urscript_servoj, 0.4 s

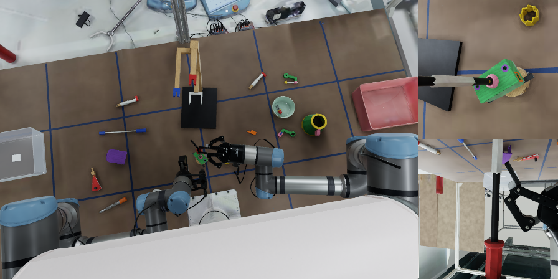R joints 14 -69 99 11 83 -171, 302 4 328, 28 96 0, -96 28 1, 17. L joints -2 -116 -123 -84 -61 5, 266 86 159, 49 -10 -87, -87 1 -49, 83. Camera 155 -8 1347, 18 -3 -98, -18 -98 -1
servoj([0.2440, -1.2004, 1.7325, 0.1945, 1.4501, -2.9759]) # right
rq_move(206) # right
servoj([-0.0272, -2.0226, -2.1455, -1.4592, -1.0615, 0.0794]) # left
rq_move(15) # left

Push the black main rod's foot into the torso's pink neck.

servoj([0.2408, -1.1965, 1.7131, 0.2069, 1.4472, -2.9793]) # right
rq_move(255) # right
